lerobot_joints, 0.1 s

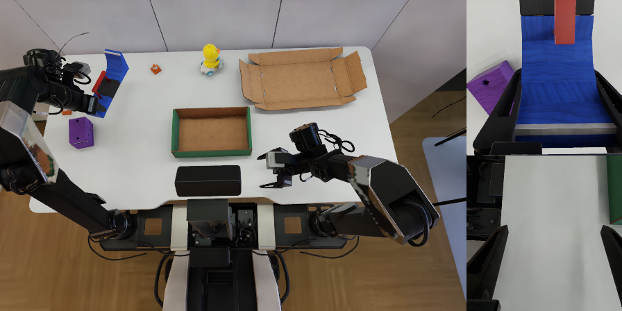R joints 26 88 -24 0 45 -55, 148 -128 60, -2 77 -64, 100 2 0, 84. L joints 13 106 -88 55 -10 26, 338 380 125, 30 -10 -95, -26 -97 2, 54. Camera -48 -36 820, 31 0 -95, -1 -100 0
{"right_j1.pos": 26.2, "right_j2.pos": 87.8, "right_j3.pos": -23.8, "right_j4.pos": -0.4, "right_j5.pos": 45.5, "right_j6.pos": -54.6, "right_grip.pos": 87, "left_j1.pos": 12.7, "left_j2.pos": 106.2, "left_j3.pos": -87.6, "left_j4.pos": 55.2, "left_j5.pos": -9.8, "left_j6.pos": 25.8, "left_grip.pos": 56}

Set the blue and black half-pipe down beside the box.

{"right_j1.pos": 26.2, "right_j2.pos": 87.8, "right_j3.pos": -23.8, "right_j4.pos": -0.4, "right_j5.pos": 45.5, "right_j6.pos": -54.6, "right_grip.pos": 87, "left_j1.pos": 9.3, "left_j2.pos": 101.7, "left_j3.pos": -82.8, "left_j4.pos": 53.8, "left_j5.pos": -10.7, "left_j6.pos": 27.7, "left_grip.pos": 14}
